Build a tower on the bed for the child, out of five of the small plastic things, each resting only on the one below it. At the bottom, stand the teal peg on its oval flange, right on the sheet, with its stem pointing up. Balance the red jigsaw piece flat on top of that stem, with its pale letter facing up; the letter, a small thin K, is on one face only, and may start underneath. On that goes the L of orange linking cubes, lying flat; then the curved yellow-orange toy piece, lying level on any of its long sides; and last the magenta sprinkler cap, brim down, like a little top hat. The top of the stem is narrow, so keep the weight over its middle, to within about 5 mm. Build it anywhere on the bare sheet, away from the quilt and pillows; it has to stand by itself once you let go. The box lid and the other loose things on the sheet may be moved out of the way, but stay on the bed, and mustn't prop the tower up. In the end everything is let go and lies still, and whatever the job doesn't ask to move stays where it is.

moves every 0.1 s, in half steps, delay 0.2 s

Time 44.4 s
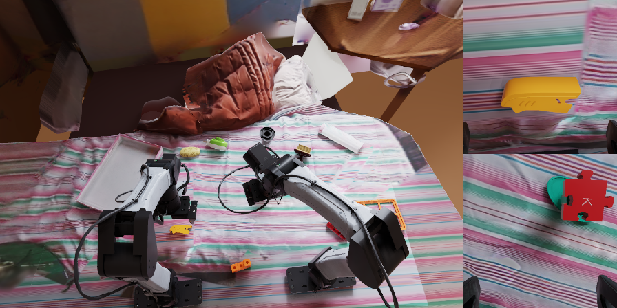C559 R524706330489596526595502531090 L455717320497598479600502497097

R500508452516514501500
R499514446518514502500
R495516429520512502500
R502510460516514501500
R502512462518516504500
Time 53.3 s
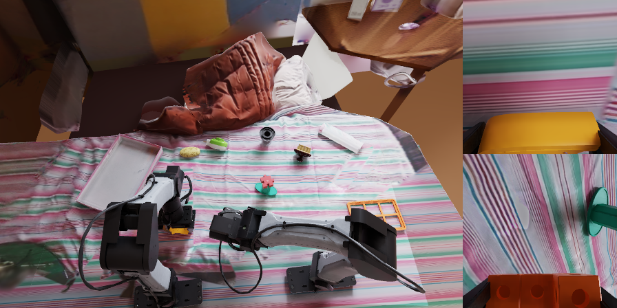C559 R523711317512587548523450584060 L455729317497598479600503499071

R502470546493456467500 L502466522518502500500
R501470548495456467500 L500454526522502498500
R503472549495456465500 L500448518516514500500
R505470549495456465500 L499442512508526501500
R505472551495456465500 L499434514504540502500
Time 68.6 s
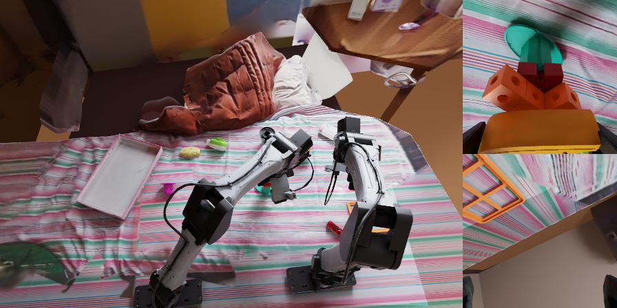C559 R612689344568573504527470592093 L531705354497597525404504472076

L502500500502500500487
L500500500502500500521
L500500500500500500527
L500476500504500496513
L502454500507500493500
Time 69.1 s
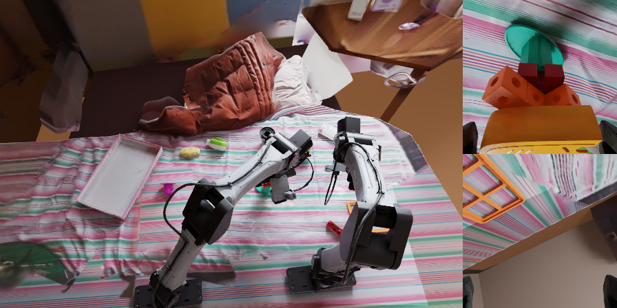C559 R612689344568573504527470592093 L531705354498597525404505472097

L498436496509498489500
L497428492509496489500
L473440491505488486500
L450458495501478484500
L430482493498472482460
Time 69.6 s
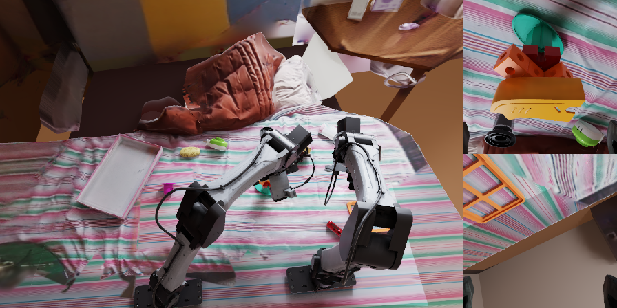C559 R612689344568573504527470592093 L530695352503596529405511472098

L416498498496468484460
L416510494493468485460
L418512492494470483478
L418512492494470481490
L420510493494470481500
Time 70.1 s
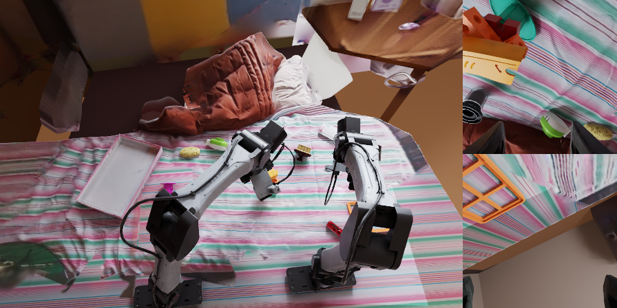C559 R612689344568573504527470592093 L513692352507595531413521455038

L422512493494470479500
L422514493494470479500
L422516493494470479500
L424516493494472479500
L424518493494472479500
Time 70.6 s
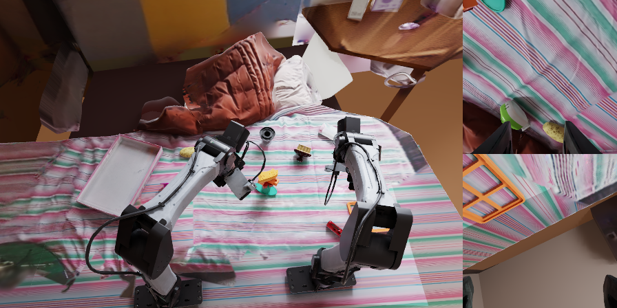C559 R612689344568573504527470592093 L494692351513594533428531438037

L426520493492474479500
L426522493492474479500
L428522495494474479500
L430522493494474479500
L430522495494476477500
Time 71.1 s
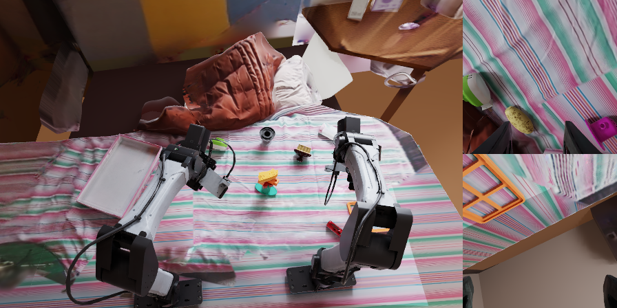C559 R612689344568573504527470592093 L475695350517592535447538424037

L428524495496476478500
L430524497496478478500
L432526496496480478500
L432526498496480478500
L432528498496480478500
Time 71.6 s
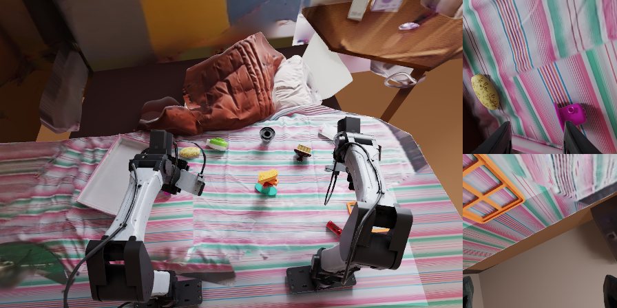C559 R612689344568573504527470592093 L457698350520590538470542415037

L440530502498482480500
L449534503498486480500
L462538500494490481500
L470540499492492483500
L478536502493494485500
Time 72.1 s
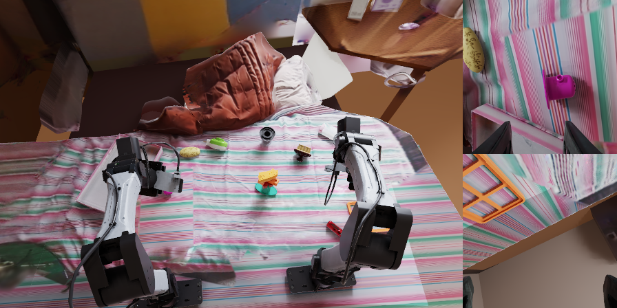C559 R612689344568573504527470592093 L442700350522588543489546412037

L488530501495498487500
L494532501495498489500
L496534504493498489500
L494538503493496489500
L492538503493496489500
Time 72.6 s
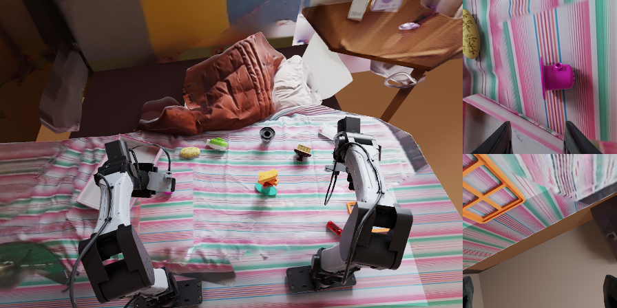C559 R612689344568573504527470592093 L438703350524586544495547412037

L492538501493494489500
L494538501491494489500
L498534500491496489500
L500530498493496491500
L502524500493498491500
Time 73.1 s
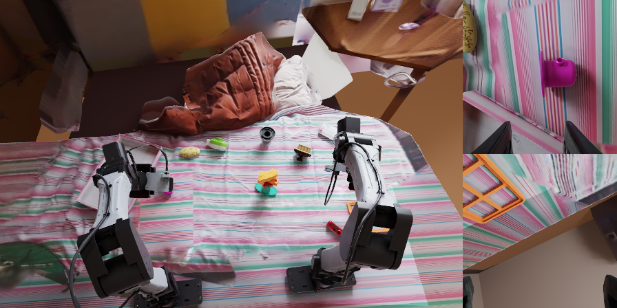C559 R612689344568573504527470592093 L436705351525586544498546411037

L502524498493498491500
L502522498493498491500
L502522498493498491500
L502518498495498493500
L502510498
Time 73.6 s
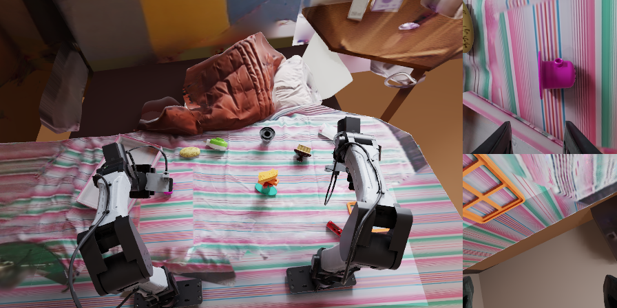C559 R612689344568573504527470592093 L436707351526586543499545411037

L502504498
hold
hold
hold
hold
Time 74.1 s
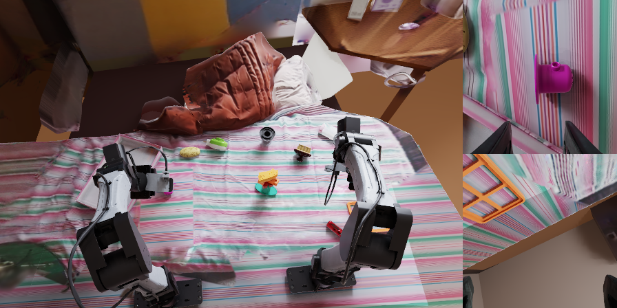C559 R612689344568573504527470592093 L436708351528586543500544410037

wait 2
L509520507498500500500
L517534512
L519534508
L520530506
L513524511
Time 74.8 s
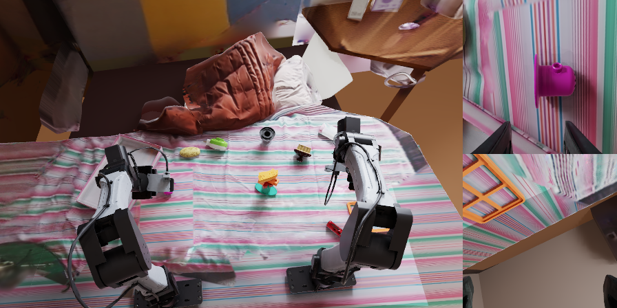C559 R612689344568573504527470592093 L437713352528586542502544410037

L511526511
L511524507
L510516505
L507512507
L505512511
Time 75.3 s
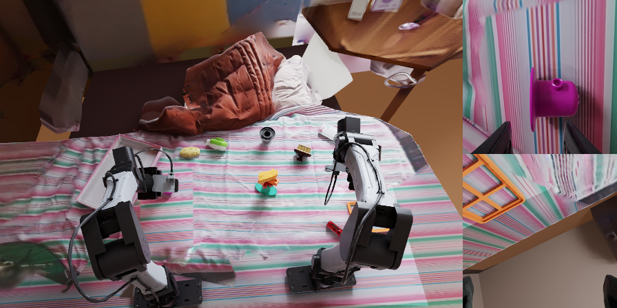C559 R612689344568573504527470592093 L439717354529586542502544410037

L505514511
L505512511
L503508510502500504500
L501504508
L502502504
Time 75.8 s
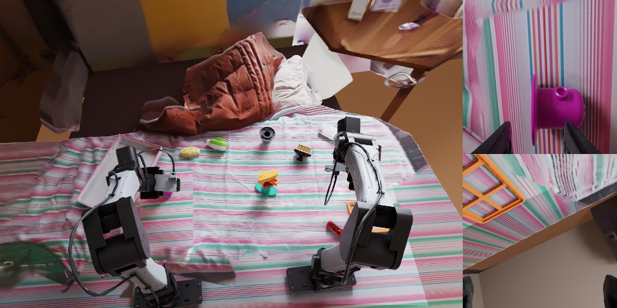C559 R612689344568573504527470592093 L440719356529586543503544410037

hold
hold
hold
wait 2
L500502500500502504463
L500500500500502502463
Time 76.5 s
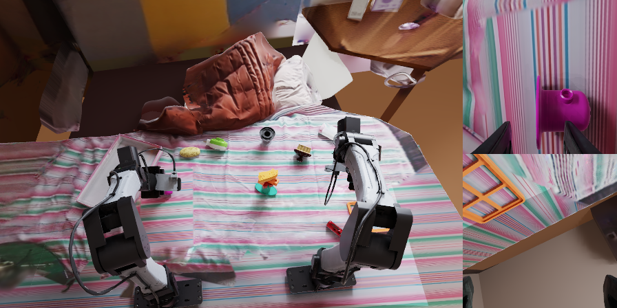C559 R612689344568573504527470592093 L440719357528586543502544410037

L497478506506502505488
L497454514514500505500
L501444510512494497500
L505436507511488487500
L522436504507482472500
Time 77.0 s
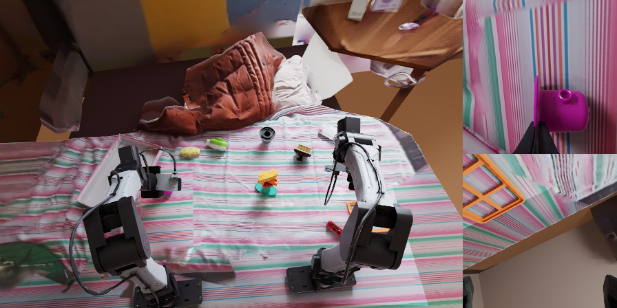C559 R612689344568573504527470592093 L440718357527586544502545411002

L539436510506478462500
L551438511506474454500
L555440509505472450500
L562444504503472448500
L568450498501472446500
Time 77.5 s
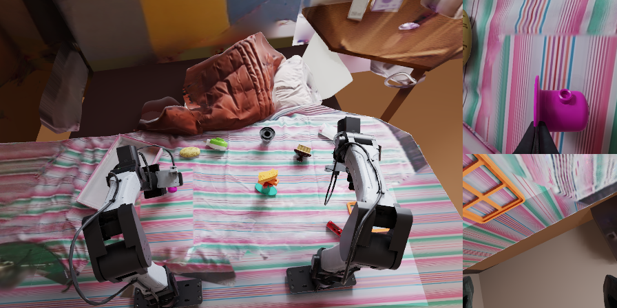C559 R612689344568573504527470592093 L445713356536581547523542412002

L571450495501470444500
L569450494499470444500
L569450492497470443500
L567452492495470443500
L567454488493470441500
